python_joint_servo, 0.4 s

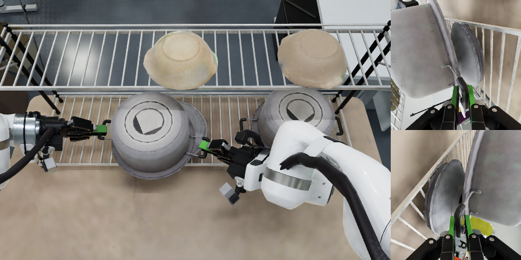R joints 58 3 -26 -135 132 146 117, 506 -19 134, 46 80 -38, 7 39 92, 18. L joints -23 11 36 -127 -79 100 -123, 558 289 137, 18 -91 -37, 7 39 -92, 17. Camera 150 3 904, 47 1 -88, 1 -100 -1
right.servo_j([1.004, 0.046, -0.448, -2.356, 2.308, 2.546, 2.034])
right.gripper.move(0.018)
left.servo_j([-0.409, 0.197, 0.624, -2.216, -1.387, 1.751, -2.150])
left.gripper.move(0.017)

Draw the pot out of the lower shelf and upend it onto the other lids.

right.servo_j([1.011, 0.136, -0.441, -2.219, 2.387, 2.791, 1.964])
right.gripper.move(0.000)
left.servo_j([-0.506, 0.221, 0.561, -2.167, -1.465, 2.060, -2.130])
left.gripper.move(0.000)
